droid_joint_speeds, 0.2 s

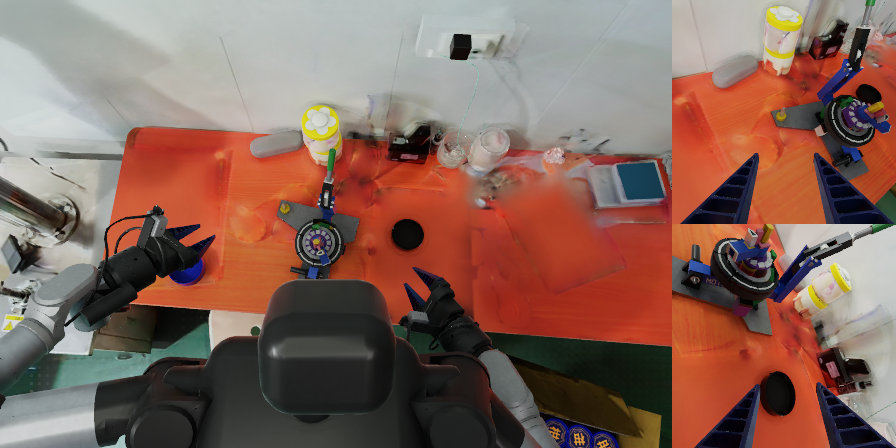R joints 50 -50 1 -138 65 -11 -50, 248 -216 181, 75 52 -39, 61 -33 72, 50. L joints 55 96 27 -126 2 -16 7, 347 262 254, 62 -61 -49, -59 -78 23, 50. Camera 41 -34 1244, 31 0 -95, -1 -100 0

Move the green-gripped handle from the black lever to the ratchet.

[0.31, -0.08, -0.33, -0.02, -0.72, -0.10, 0.98, 0.51, 0.00, 0.00, 0.00, 0.00, 0.00, 0.00, 0.00, 0.51]
